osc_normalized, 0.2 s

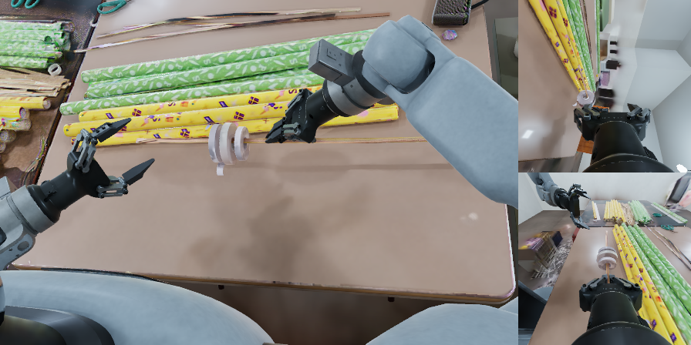R 462 25 122, 1 76 -65, 100 0 0, 6. L 403 210 216, 71 -69 -12, 17 0 99, 97. Camera -4 -202 845, 46 27 -84, 13 -96 -24

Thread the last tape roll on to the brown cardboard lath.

[-0.075, 0.262, -0.077, 0.008, 0.008, 0.024, 1.00, -0.023, 0.081, 0.019, 0.002, 0.003, 0.000, -0.93]
